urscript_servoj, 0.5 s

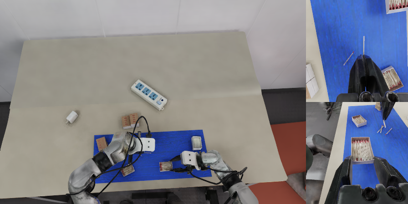R joints -42 -56 57 16 44 -13 61, 252 -66 51, -6 88 -47, 100 6 -1, 32. L joints -73 48 -67 5 -23 43 -61, 305 53 61, 1 -37 -93, -100 5 -4, 0. Camera 60 19 1020, 44 -1 -90, 0 -100 1
servoj([-0.7291, -0.9760, 0.9958, 0.2716, 0.7762, -0.2287, 1.0668]) # right
rq_move(156) # right
servoj([-1.2749, 0.8321, -1.1704, 0.0808, -0.4053, 0.7418, -1.0603]) # left
rq_move(254) # left

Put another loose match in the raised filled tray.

rq_move(158) # right
servoj([-1.2464, 0.6951, -1.0002, -0.1227, -0.5624, 1.1645, -0.7833]) # left
rq_move(255) # left
